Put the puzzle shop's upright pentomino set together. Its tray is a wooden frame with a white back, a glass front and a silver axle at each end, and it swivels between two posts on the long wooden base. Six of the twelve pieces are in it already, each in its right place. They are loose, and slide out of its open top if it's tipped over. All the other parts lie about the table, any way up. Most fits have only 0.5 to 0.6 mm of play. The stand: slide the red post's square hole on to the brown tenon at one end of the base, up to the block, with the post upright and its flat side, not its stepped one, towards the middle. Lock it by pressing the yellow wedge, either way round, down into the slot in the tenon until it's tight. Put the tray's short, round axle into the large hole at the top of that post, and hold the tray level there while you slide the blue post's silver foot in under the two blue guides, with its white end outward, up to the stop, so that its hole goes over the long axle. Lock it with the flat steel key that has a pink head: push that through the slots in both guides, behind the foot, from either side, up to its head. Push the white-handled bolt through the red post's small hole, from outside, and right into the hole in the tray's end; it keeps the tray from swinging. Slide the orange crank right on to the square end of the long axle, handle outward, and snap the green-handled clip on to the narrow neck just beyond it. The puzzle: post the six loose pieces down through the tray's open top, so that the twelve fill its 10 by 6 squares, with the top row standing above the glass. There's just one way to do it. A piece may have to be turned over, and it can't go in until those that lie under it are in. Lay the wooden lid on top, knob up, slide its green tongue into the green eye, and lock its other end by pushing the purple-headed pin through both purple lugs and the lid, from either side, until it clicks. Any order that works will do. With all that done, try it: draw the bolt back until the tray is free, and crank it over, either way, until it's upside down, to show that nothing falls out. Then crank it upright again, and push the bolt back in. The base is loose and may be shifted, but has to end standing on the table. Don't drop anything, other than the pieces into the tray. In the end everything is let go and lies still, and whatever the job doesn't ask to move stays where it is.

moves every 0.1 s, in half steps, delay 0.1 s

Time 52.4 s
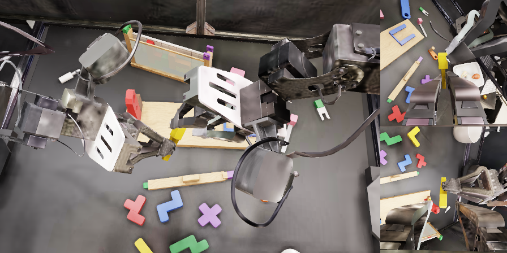C564 R496606299434575501575566504036 L492610294577564505450554568004

R496508500
R498502498
R498504500
R498504500
R498504500
hold
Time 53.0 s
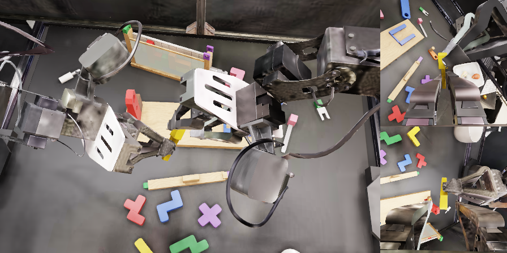C564 R495606299434575501575566504036 L492610294577564505450554568004

hold
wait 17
R500500500500500502464
R500500500500500502464
R502500500500500500478
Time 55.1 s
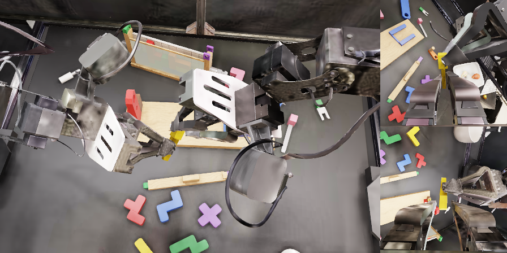C564 R495607299434575501575566504018 L492610294577564505450554568004

R502500498500500500489
R502500500500500500489
R500498500500500500489
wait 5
L500500500500500500520
L500500500500500500520
L500500500498500500515
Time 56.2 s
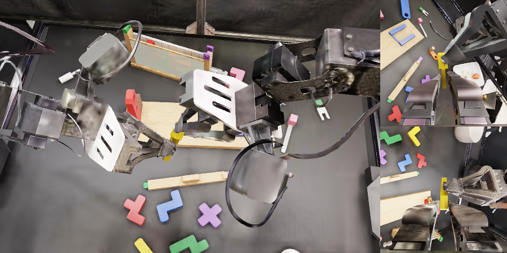C564 R495607299434575501575566504012 L492610294577564505450554568014

hold
hold
hold
hold
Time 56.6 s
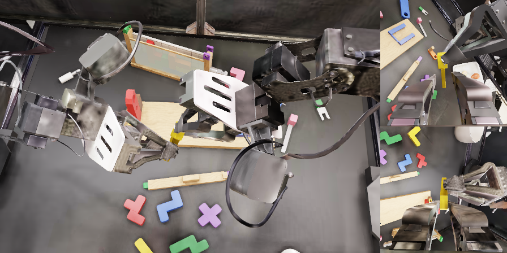C564 R495607299434576501575565504012 L492610294577564505450554568022

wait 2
L480484500
L462468497
L446456497
L439458493
L457478492
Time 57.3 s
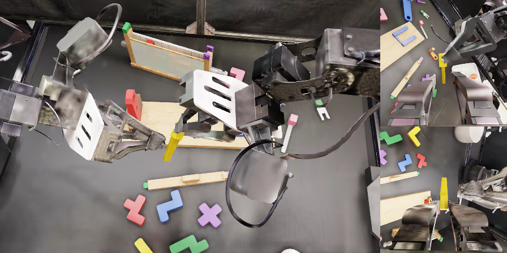C564 R495607299434575501575566504012 L487603295577563506450555567022

L477496492
L489508493
L491510493
L494512495
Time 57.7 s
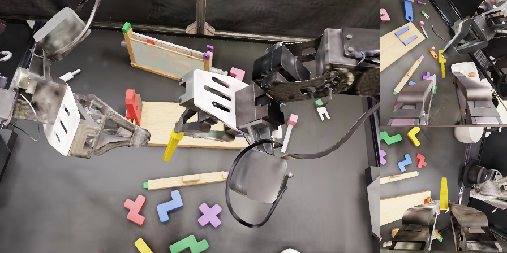C564 R495607299434575501575566504012 L484600295577563505450555567022

L494512495
L495506494
L496506496
L498504498
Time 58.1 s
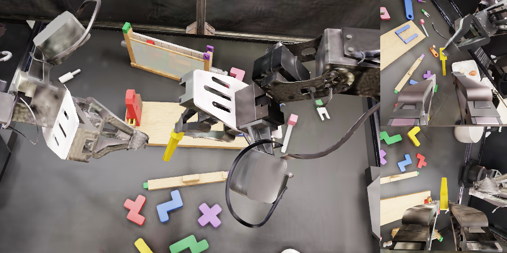C564 R495607299434575501575566504012 L483602294577564505450554568022

hold
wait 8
R493514509509500489490 L475488508496496496500
R482526520516498481490 L449474516491494493500
R479536518516498477490 L445474519492494495500
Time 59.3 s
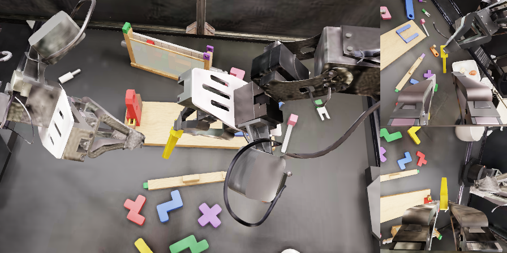C564 R494607300437578504578562508012 L479600295578563505450557566022

R476542522518500474490 L442474521492494495500
R472546527522502472490 L436472526490494495500
R476546522520502474490 L444476523492494497500
R474546526520502474490 L442478525492494497500
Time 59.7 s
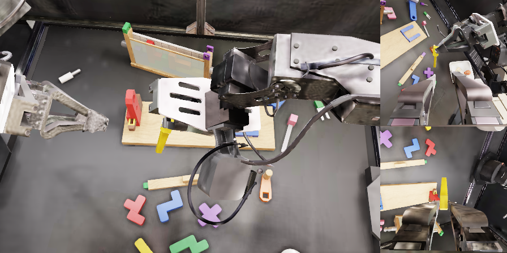C564 R490613304448584513585551513012 L470594298580560503452562562022

R470548529524502474490 L438476525490494497500
R476544526520504476490 L446478525492494497500
R473548531524506476490 L469494517496496498500
R467550535530506471490 L491504509
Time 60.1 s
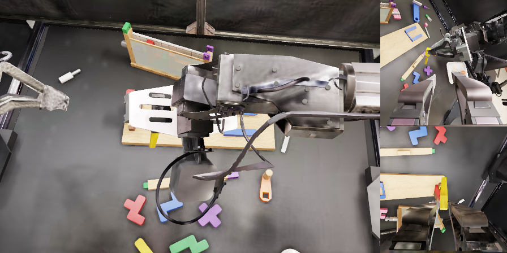C564 R485621309462589526592535517012 L459589302583556502453567557022

R463558539533508469490 L500508504
R463558541535510469490 L502510504
R464556543538514473490 L502510504
R464556543540514474490 L504506504
